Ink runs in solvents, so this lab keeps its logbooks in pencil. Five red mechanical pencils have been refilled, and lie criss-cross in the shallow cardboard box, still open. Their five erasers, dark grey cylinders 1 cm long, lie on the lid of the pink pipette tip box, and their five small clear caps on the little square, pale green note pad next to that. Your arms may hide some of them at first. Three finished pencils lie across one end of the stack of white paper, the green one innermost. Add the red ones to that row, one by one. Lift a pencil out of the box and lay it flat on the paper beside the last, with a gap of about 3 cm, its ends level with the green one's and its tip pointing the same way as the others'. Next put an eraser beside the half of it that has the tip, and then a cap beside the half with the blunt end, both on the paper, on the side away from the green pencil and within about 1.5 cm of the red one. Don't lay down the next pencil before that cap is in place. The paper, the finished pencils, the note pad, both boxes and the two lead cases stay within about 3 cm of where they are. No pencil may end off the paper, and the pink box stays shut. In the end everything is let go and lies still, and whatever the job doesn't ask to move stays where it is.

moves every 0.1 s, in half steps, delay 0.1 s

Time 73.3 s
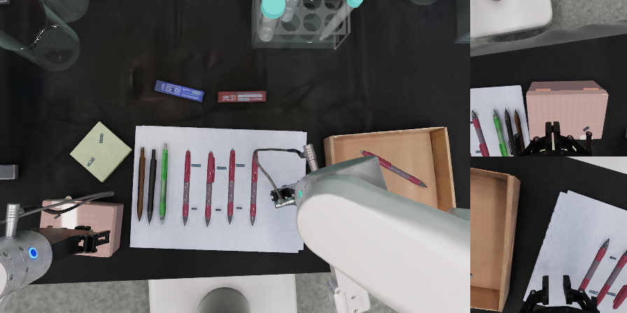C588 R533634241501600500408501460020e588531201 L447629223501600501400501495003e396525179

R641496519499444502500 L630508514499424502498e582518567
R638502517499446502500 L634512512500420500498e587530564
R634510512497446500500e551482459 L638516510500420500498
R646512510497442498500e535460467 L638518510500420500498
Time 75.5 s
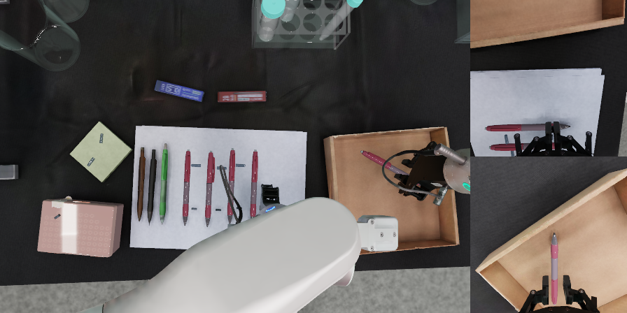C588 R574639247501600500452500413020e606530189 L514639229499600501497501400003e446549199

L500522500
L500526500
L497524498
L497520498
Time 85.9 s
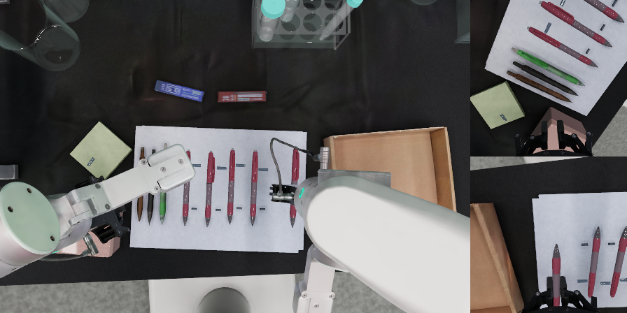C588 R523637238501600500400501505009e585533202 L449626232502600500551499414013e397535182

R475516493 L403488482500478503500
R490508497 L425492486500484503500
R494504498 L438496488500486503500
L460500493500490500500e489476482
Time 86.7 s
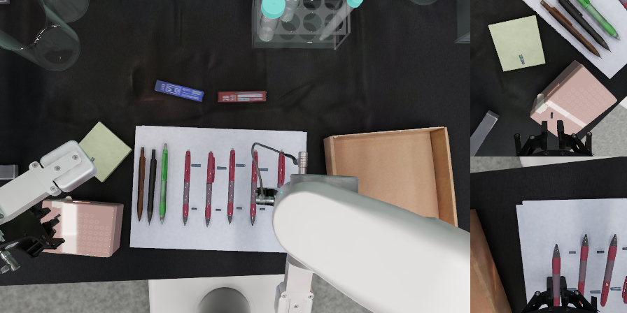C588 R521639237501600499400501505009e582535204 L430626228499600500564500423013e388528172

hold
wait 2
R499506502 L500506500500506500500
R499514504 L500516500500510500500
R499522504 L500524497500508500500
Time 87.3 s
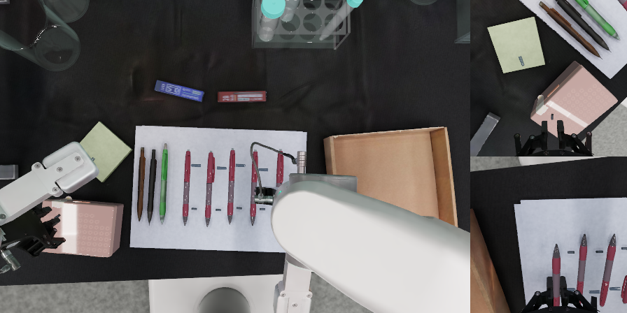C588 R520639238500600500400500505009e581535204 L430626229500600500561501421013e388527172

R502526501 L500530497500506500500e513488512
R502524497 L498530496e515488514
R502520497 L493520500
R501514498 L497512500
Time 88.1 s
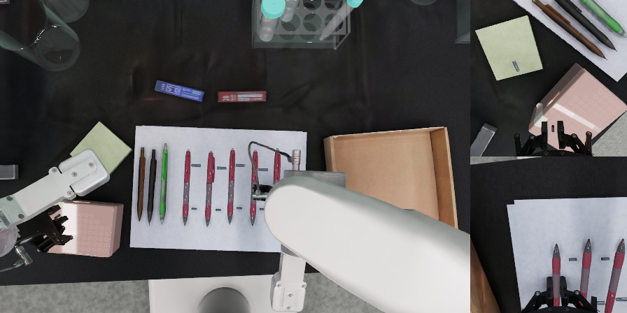C588 R520645238500600499400500505009e579538205 L430633228500600501558501419013e390527174

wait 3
R501500498500500500514 L500504500500500500487
R501500498500500500512 L500506500500500500487
R500494500500500500509 L498504499500500500494
R502490501
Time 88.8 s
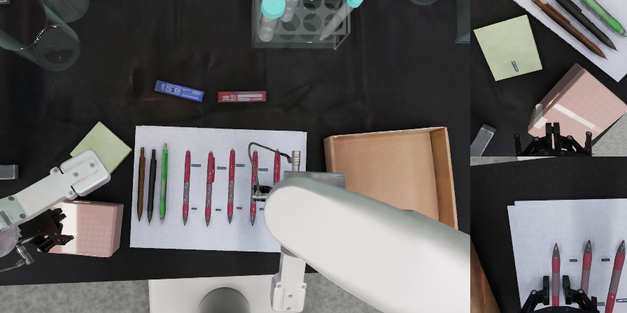C588 R520645238500600499400500504019e580538205 L430633228500600500558501419003e390527174

R502476501 L500496500e505488504
R502466501 L500490500e506484502
R526458502 L500480500
R553456503 L502472501
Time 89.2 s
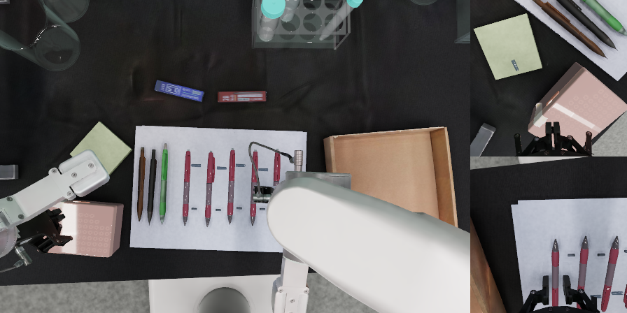C588 R521640238500600499400501504019e582535204 L430633228500600500558501419003e391525175

R594454506 L532474501500506500498
R619452505 L559480502501512498498
R636452506 L600488503501520496498
R638454507 L622498502500524497498
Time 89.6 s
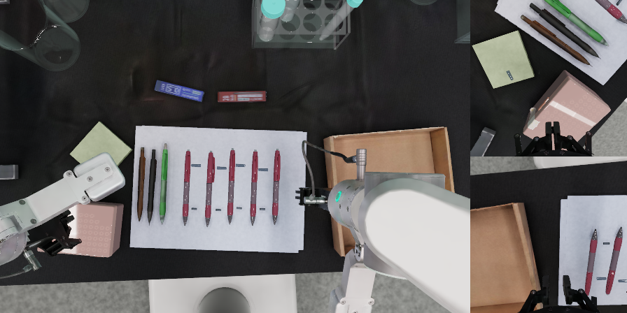C588 R539632238501600499400501503019e596530196 L438628228500600500554500416003e394523177

R636458506 L638504500500528497498
R635462504 L643508500501530496498e591494562
R620468503 L643510500501530496498e602492557
R608474504 L638510504501528498498
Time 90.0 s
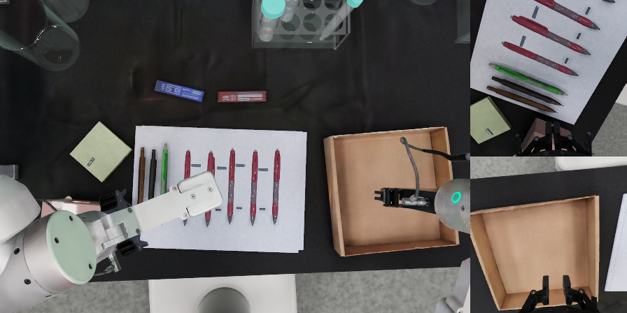C588 R568623238501600499400501503019e612527182 L469630228503600500534499406003e412524190

R583482503 L642510502502528497498
R569490502 L644514499501528496498
R544496501 L641514499501528496498
R527502501 L637516501502528497498e617518518
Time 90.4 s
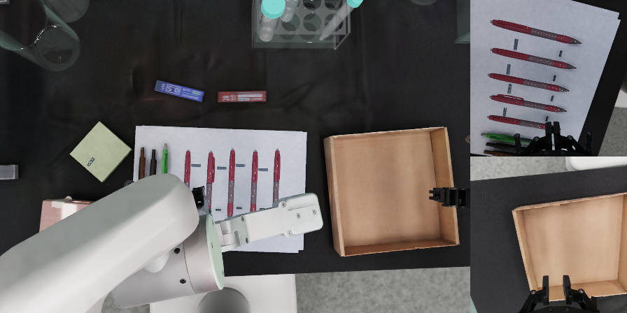C588 R581621239501600499400501504019e617528175 L493632229505600500518499402003e430526197

R510502500 L621516499502524497498
R506502499 L604516499501520498498
L580516500501516498498
L567514501501512498498
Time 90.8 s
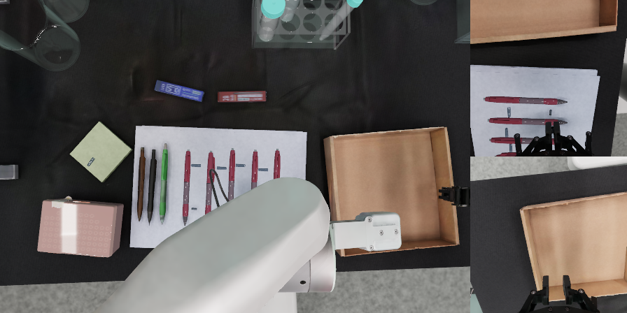C588 R584621239501600499400501504019e618528174 L518635229508600501500501400003e450531199

L540512500500508500498e524536501
L528510496
L514506495
L509502494
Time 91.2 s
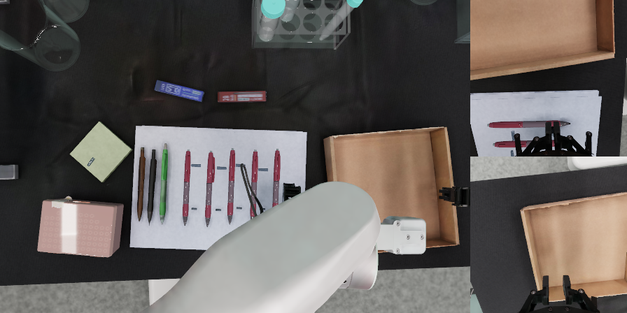C588 R584621239501600499400501504019e618528174 L523637230507600501496501400003e455536199

hold
hold
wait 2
L501508498500502497498
L502518501
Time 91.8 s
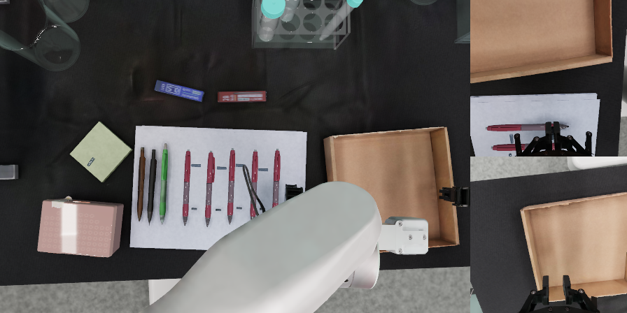C588 R584621239501600499400501504019e618528174 L524638229508600500496501400003e455538199

L498526503
L496530505
L497526500
L498522496
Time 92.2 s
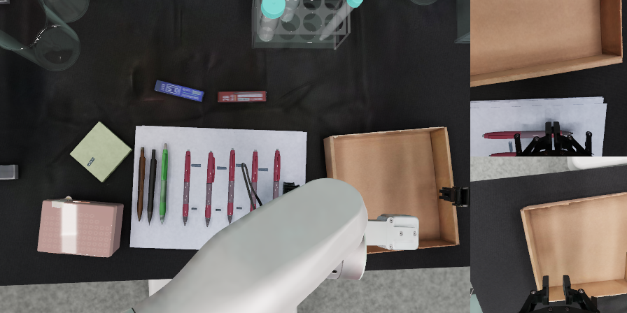C588 R584621239501600499400501504019e618528174 L524643230509600500496501400003e455541199

L498514499
L499510502
L499504504e496516499
Le496512499
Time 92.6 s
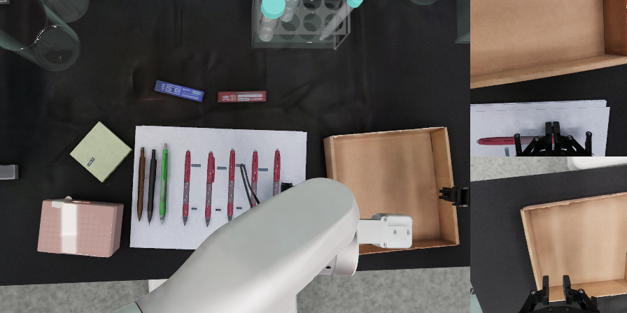C588 R584621239501600499400501504019e618528174 L524645230508600501495501400003e455544198

hold
hold
hold
L498500503500500500514
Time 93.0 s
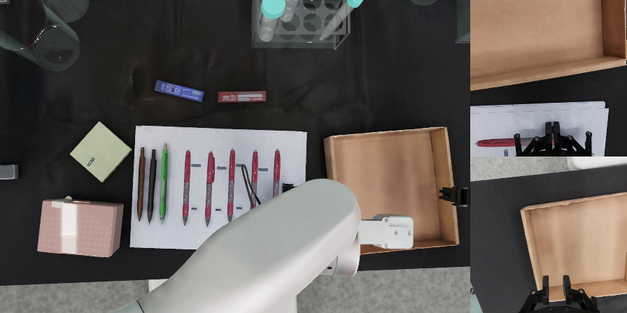C588 R584621239501600499400501504019e618528174 L524645230509600500496500400003e455545198

L499498502500500500511
L498494499500500500508
L498490499
L502476501
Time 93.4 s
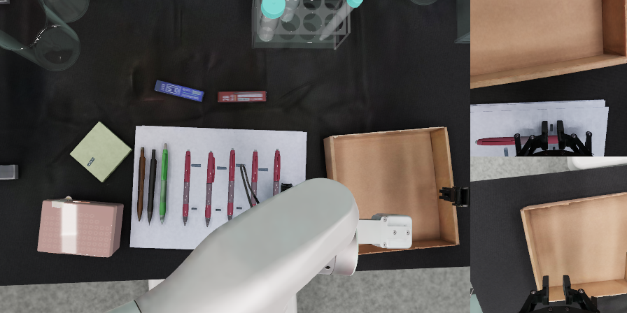C588 R584621239501600499400501504019e618528174 L523645229509600500496500400013e454544199

L502464501
L476464509502520501500
L449470514504540501500e459464504
L407478527508560503500e435460503
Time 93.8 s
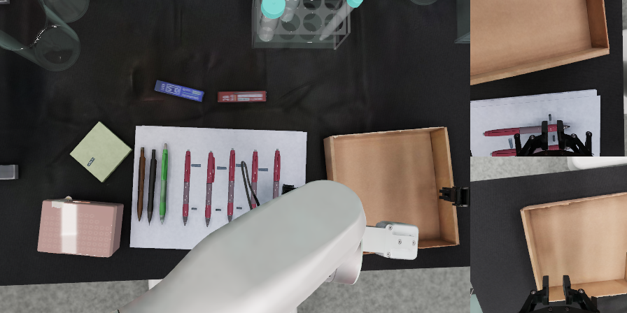C588 R584621239501600499400501504019e618528174 L519638231508600500481502402013e449538199

L388484525505574504500
L370488532506582505500
L366488531508586506500
L363490532505586506500e418476486
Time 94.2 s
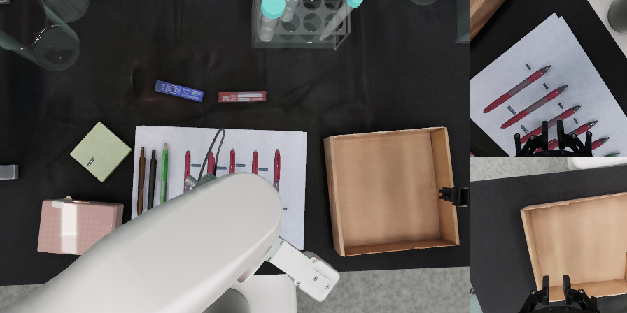C588 R584621239501600499400501504019e618528174 L499636235507600500434505425013e437531199

L364492530504584505500e418488483
L367496530503582502500
L368496528503584502500
L371496530502582504500
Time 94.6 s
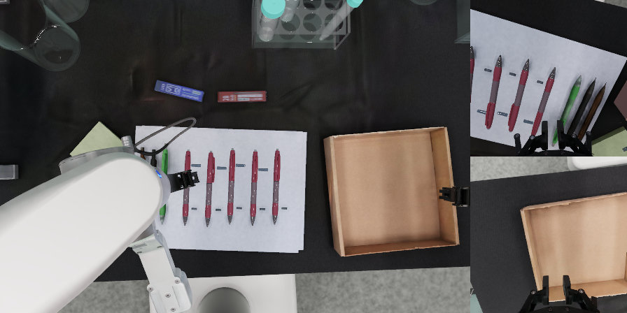C588 R584621239501600499400501504019e618528174 L472635241504600500402504481013e422528195

L374498530502578504500e434524478
L392502523502566504500e439534478
L408506515499558502500
L429506511497546500500
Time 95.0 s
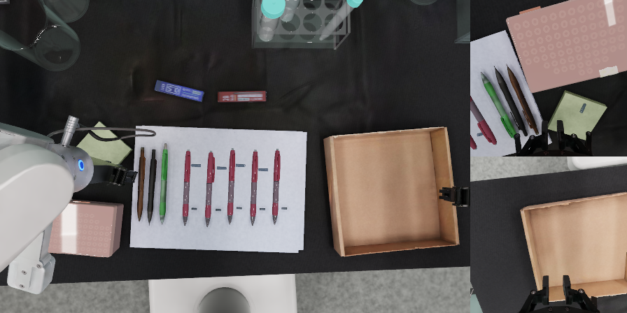C588 R584621239501600499400501504019e618528174 L449635247501600501406500535013e411530191

L439508511497538500500
L461510505498524499500e503486500
L479510501500514500500e514476505
L486500505502508504500
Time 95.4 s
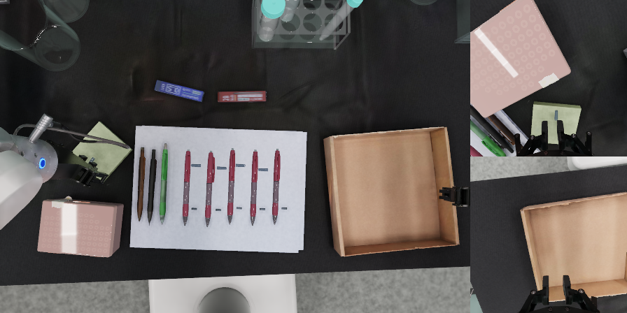C588 R584621239501600499400501504019e618528174 L438637249501600500418501557013e408532190

L498498503
L503498502
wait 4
L500506503
L500516503500502500500
